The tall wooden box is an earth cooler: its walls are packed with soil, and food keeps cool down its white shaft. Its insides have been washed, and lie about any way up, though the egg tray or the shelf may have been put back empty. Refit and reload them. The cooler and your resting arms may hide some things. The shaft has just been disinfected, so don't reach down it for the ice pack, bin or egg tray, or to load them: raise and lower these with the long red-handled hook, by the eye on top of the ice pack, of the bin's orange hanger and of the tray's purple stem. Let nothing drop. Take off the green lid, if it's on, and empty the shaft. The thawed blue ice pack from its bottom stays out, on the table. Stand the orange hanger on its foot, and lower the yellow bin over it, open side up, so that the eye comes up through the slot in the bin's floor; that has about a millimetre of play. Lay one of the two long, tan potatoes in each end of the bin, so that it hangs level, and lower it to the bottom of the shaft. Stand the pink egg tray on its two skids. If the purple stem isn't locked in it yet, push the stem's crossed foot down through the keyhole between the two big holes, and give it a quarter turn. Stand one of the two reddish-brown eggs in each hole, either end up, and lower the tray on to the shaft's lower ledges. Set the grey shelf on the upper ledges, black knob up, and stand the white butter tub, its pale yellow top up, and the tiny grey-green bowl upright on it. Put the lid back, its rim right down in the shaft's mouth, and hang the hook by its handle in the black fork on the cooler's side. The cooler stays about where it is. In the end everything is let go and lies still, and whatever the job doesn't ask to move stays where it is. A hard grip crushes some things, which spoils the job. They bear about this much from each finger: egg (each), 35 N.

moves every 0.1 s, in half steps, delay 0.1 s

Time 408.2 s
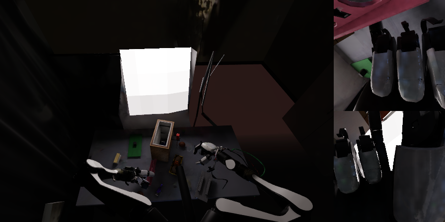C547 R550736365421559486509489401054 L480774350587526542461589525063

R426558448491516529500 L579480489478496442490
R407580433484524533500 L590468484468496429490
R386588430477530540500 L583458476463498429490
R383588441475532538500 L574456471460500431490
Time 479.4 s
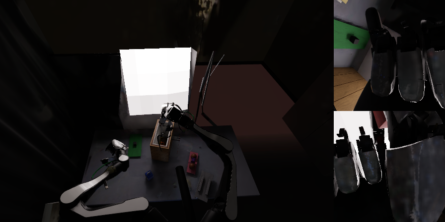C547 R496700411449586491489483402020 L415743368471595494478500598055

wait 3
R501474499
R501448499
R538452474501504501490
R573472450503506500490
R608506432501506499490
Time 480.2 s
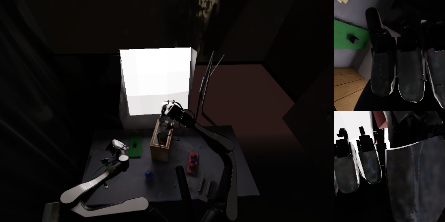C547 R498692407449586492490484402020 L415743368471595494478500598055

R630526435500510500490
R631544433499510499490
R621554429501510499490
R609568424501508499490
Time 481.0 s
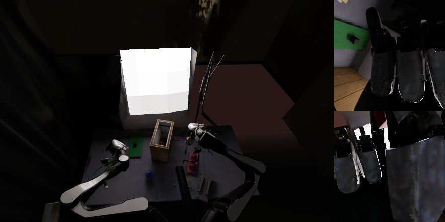C547 R539712381450587496480484403020 L415743368471595494478500598055

R576588450500508500490
R549582477
R529576496
R518560517
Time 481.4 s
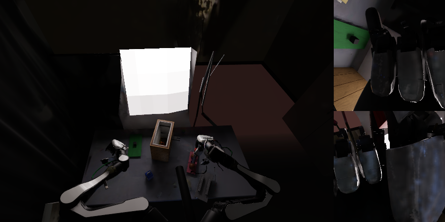C547 R552728374450586498475484404020 L415743368471595494478500598055

R517550525
R513530523
R509514516
R504504507
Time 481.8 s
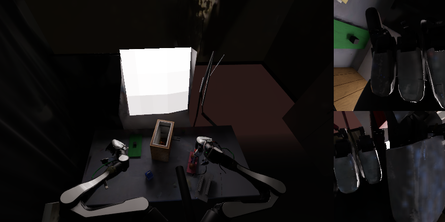C547 R553736377450587498477484404020 L415743368471595494478500598055

hold
hold
hold
R502502509
R502506517500500503490
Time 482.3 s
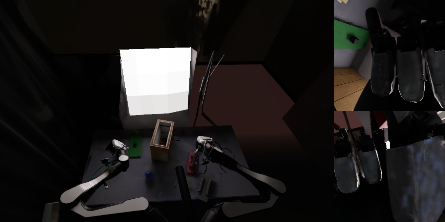C547 R553736378450587498476484404020 L415743368471595494478499598055

R506506524
R509504525
R507492520
R503480519
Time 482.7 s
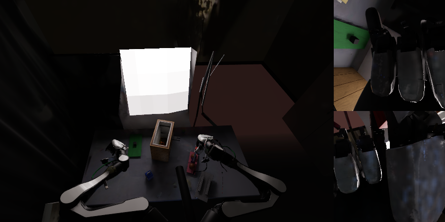C547 R555737382449586498476484404020 L415743368471595494478499598055

R499470511
R497468505
R497462500
R496454501
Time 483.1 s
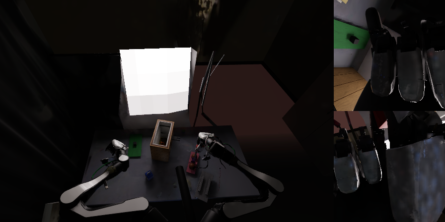C547 R556733383450587497476483405020 L415743368471595494478499598055

R493464504
R491482505
R494494503
R497496503
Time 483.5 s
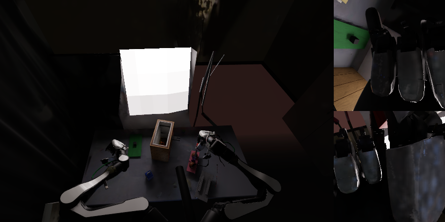C547 R556728383450586498476483405020 L415743368471595494478499598055

R497496503
R496496504
R497496503
R496496501
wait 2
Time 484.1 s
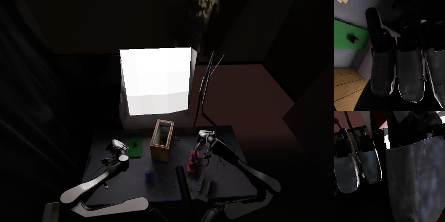C547 R556728383449586498476483404020 L415743368471595494478499598055

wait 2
R499480501
R496460504500498500490
R480434507501494501490
R466418509500492503490
R453404513500488503490
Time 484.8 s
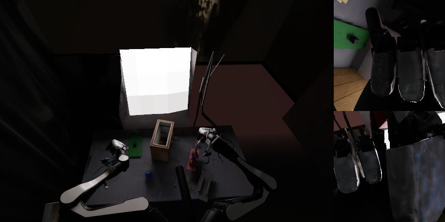C547 R554719384450586497478483404020 L415743368471595494478499598055

R445398517501486501490
R444396518501486501490
R445396520500488500490
R443400527500488500490
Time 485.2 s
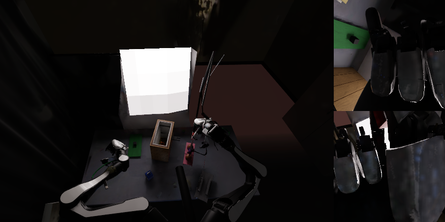C547 R545701387450586493486483402020 L415743368471595494478499598055

R439402534500490500490
R430410539500492503490
R423416540501492501490
R413434543
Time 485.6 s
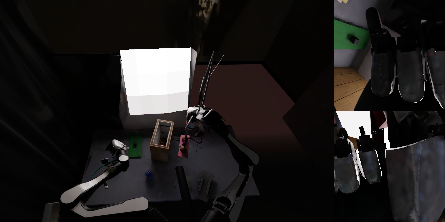C547 R534684394450586490492483402020 L415743368471595494478499598055

R405448547500498500490
R399468553
R401480557499502499490
R402486561499504499490
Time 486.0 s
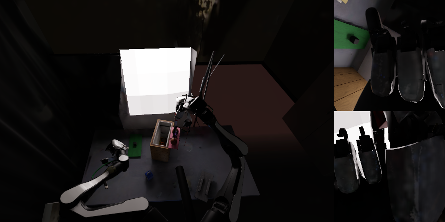C547 R517675403450586489493483402020 L415743368471595494478499598055

R403484563499506499490
R418502555
R431520543
R462546521
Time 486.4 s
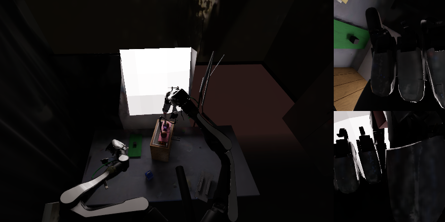C547 R500674415450586491490484402020 L415743368471595494478499598055

R490560507
R500556497
R510550502
R510532502
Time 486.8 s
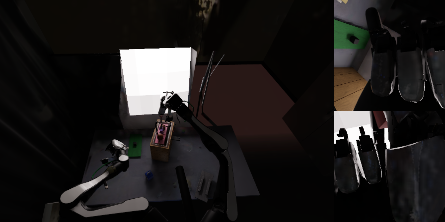C547 R496684415451586490490483402020 L415743368471595494478499598055

R506518500
R503504500
hold
hold
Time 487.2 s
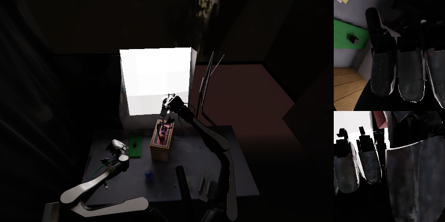C547 R498688416451587490489483402020 L415743368471595494478499598055

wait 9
R501512504
R501524507501502499490
R500548506
R501566501
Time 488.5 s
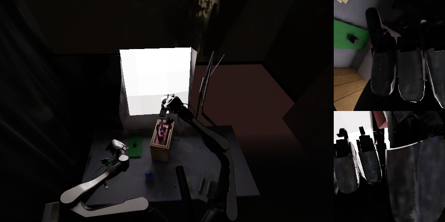C547 R496689416450586491490484402020 L415743368471595494478499598055

R507576502
R508576500
R501578499
R500580497
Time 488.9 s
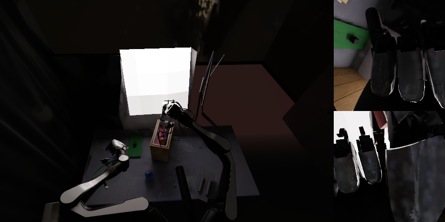C547 R498702418451587492488485402020 L415743368471595494478499598055

R497564497
R500554494
R505556493493500495490
R512560492490500492490
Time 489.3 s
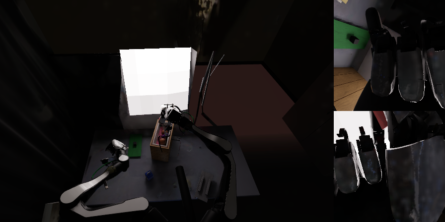C547 R495707418448585495491489401020 L415743368471595494478499598055

R519558491489502491490
R522554491488504489490
R526552490488506489490
R526554490486506488490
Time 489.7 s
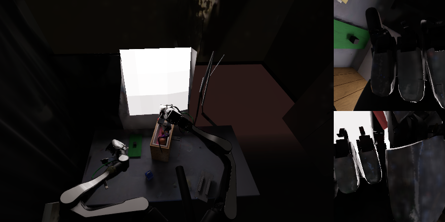C547 R493707418446584495493490401020 L415743368471595494478499598055

R527554492486504488490
R526552490488504487490
R523550490489504488490
R523550490488504489490
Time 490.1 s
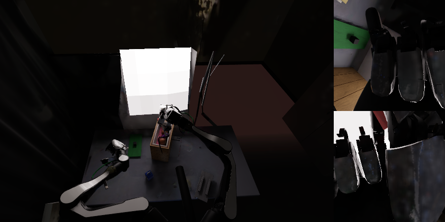C547 R493707418446584495494490401020 L415743368471595494478499598055

R525550491488506489490
R527548492486506488490
R527548492486506488490
R526550490486506488490
R526548490488504487490
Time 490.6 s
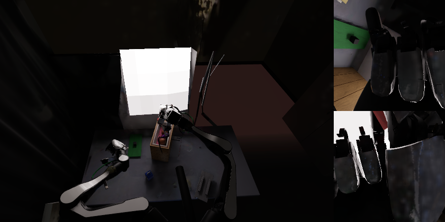C547 R493707418446584495493490401020 L415743368471595494478499598055

R526548490488504487490
R526548490488504487490
R526548490489506488490
R500500500500500500490
hold
R504506499
R504508499
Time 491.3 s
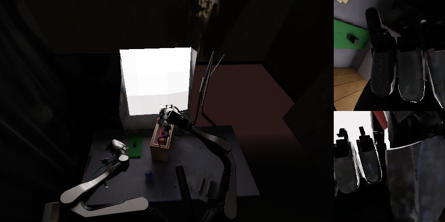C547 R493707418446584495494490401020 L415743368471595494478499598055

R504508499
R510500496499502501490
R516494494500500506490
R522488494500500508490
R523484496500502508490
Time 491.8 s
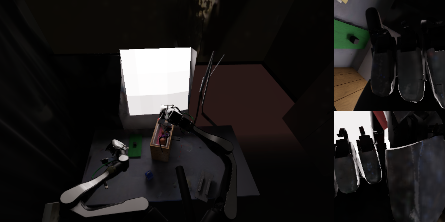C547 R494707417443582495494489401020 L415743368471595494478499598055

R523480498501502507490
R518478500502500509490
R516478499504500510490
R514474501504502510490
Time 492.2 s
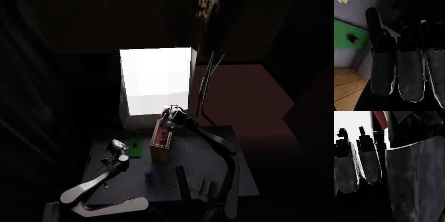C547 R497705416439579494494488401020 L415743368471595494478499598055

R508468500505500512490
R506464500505500514490
R501464501506500516490
R497464500505500517490
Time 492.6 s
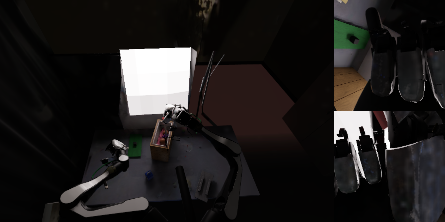C547 R500703416435576495493488401020 L415743368471595494478499598055

R490460501506498516490
R486458505508498517490
R483456508506500516490
R481456509506500513490
